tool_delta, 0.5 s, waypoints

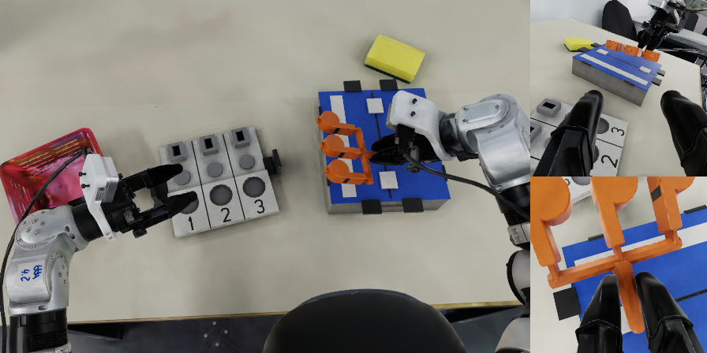R 170 564 293, -67 73 14, 24 3 97, 16. L -113 509 221, 89 6 46, 46 -22 -86, 39. Camera 682, 0 91 41, 100 0 0

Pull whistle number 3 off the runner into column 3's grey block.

R561438500525543498484 L543522598473515491499
